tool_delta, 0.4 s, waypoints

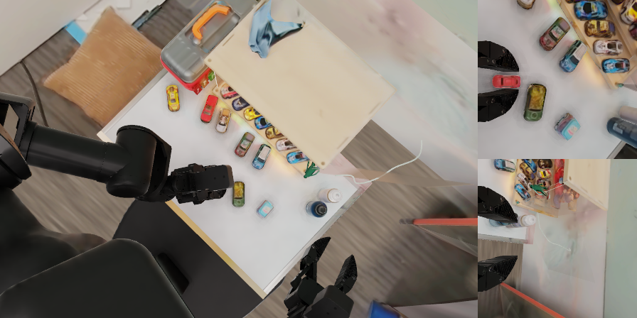R 189 870 -108, 49 62 61, 79 -2 -61, 51. L -58 1076 40, 44 90 7, 15 0 -99, 27. Camera 1097, -1 100 9, 100 1 0

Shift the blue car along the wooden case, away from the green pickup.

R466373583509481492493 L542466414509516489499
